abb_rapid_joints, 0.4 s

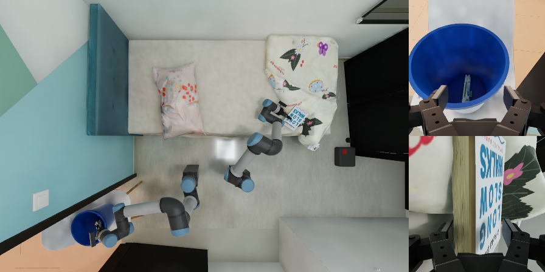R joints -208 -36 84 -144 -156 15, 593 -662 52, -38 -83 -40, -49 -19 85, 56. L joints -77 -83 93 -145 -94 4, -269 888 426, -9 70 -71, 99 13 0, 68. Camera 404 107 1774, 0 0 -100, 1 -100 0
T_ROB_R: MoveAbsJ [-207.7,-36.0,84.0,-144.2,-156.0,14.7], vmax, fine, tool0;
T_ROB_R: g_MoveTo 56.0;
T_ROB_L: MoveAbsJ [-76.9,-82.6,93.1,-145.0,-94.3,4.3], vmax, fine, tool0;
T_ROB_L: g_MoveTo 67.8;

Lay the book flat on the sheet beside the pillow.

T_ROB_R: MoveAbsJ [-208.0,-35.6,84.1,-144.8,-155.9,14.2], vmax, fine, tool0;
T_ROB_L: MoveAbsJ [-76.9,-83.0,93.4,-145.0,-94.3,4.2], vmax, fine, tool0;
T_ROB_L: g_MoveTo 67.6;
